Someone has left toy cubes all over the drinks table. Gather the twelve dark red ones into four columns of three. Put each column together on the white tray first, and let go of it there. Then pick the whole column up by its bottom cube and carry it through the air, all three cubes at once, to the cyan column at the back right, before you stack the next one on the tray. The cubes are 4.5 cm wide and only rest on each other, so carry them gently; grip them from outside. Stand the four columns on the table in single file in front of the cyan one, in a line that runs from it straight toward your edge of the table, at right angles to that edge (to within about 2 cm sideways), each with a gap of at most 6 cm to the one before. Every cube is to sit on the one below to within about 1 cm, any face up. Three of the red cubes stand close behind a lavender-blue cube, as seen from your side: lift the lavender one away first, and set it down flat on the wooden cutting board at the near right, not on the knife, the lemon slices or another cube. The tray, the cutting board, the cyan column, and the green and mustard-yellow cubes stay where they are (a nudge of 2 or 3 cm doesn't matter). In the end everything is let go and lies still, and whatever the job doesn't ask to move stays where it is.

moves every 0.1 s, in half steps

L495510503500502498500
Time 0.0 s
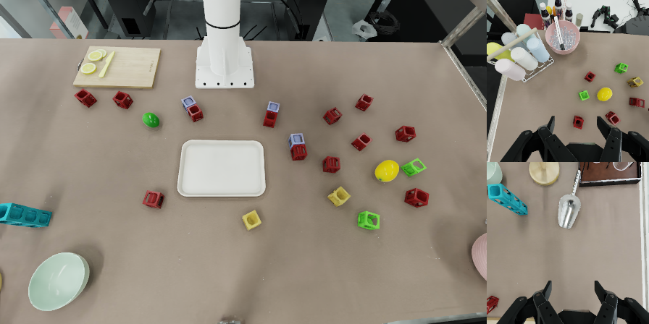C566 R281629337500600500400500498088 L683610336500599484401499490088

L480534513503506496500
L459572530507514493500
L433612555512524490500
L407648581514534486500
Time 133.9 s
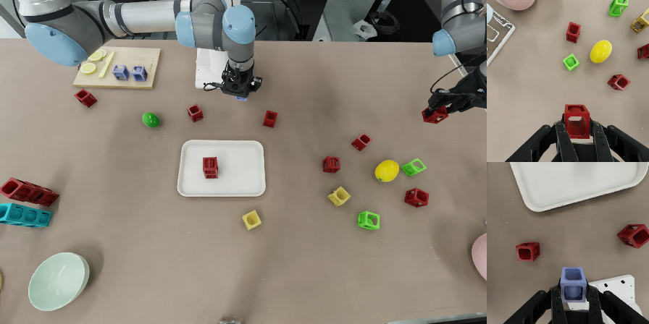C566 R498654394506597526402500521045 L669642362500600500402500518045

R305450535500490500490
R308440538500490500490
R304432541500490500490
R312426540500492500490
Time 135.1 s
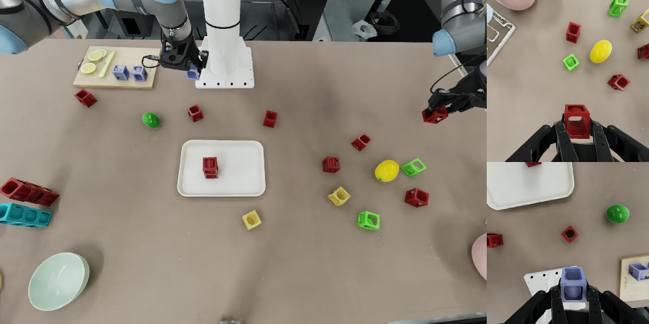C566 R457639402504597526401500514045 L669642362500600500402500518045

hold
hold
hold
hold
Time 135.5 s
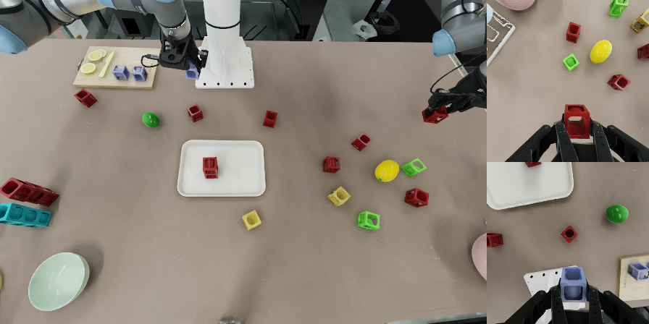C566 R457639402504597526401500514045 L669642362500600500402500518045

R495508505
R476524525
R448548551500496502490
R412572586500494502490
R377588617499492504490
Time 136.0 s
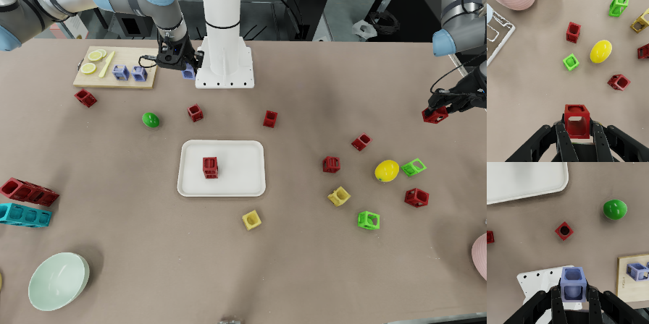C566 R451644407503597526401499513045 L669642362500600500402500518045

R343594642499490504490
R314588658500488502490
R350562625500490502490
R339546627500490500490
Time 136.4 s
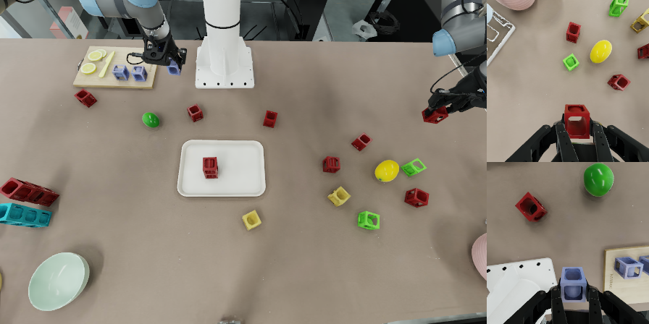C566 R432655424500597526400498508045 L669642362500600500402500518045

R332526622500490500490
R319510624500490498490
R315490615500490498490
R327474599500490498490
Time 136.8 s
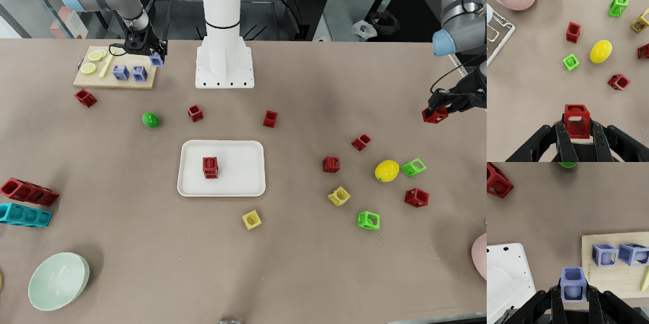C566 R411657439500597526400498504045 L669642362500600500402500518045

R350462580501492496490
R380460559501494496490
R415466540
R446476524
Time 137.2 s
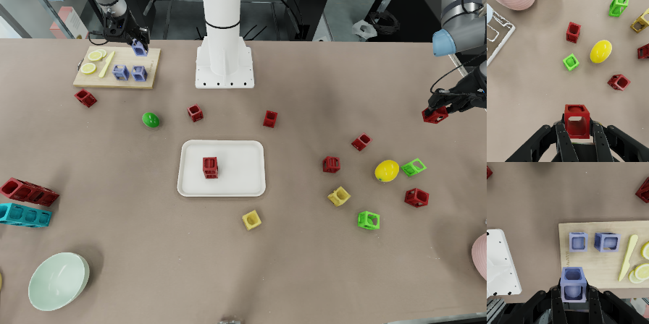C566 R395653447500597526400500501045 L669642362500600500402500518045

R470486514
R485492508
R493496505
R497498504
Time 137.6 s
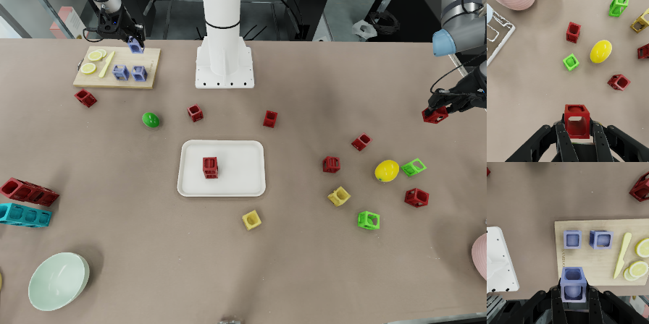C566 R392651448500597526400500501045 L669642362500600500402500518045

hold
hold
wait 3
L495500493
L478506474
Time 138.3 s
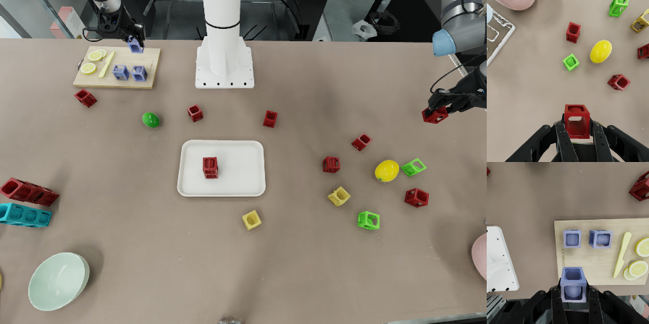C566 R392651448501597526400500501045 L669642362500600500402500518045

L452514444500498498490
L419524409502496498490
L378534374503494496490
L333542347503492496490
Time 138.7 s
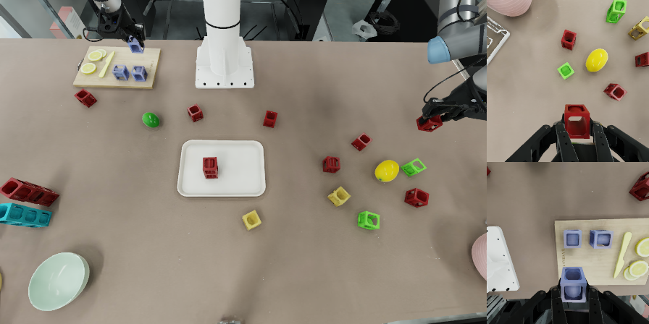C566 R392651448501597526400500501045 L660644352501600501401501517045

L283546328501490494490
L318536363501492496490
L279536359501490496490
L234534360501490496490
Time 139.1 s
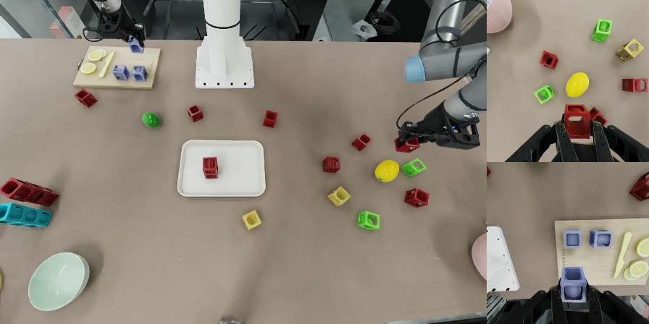C566 R392651448501597526400500501045 L636649334503600501401503513045

L280528392500492498490
L227524390500490498490
L293516424500494498490
L236512426500492498490
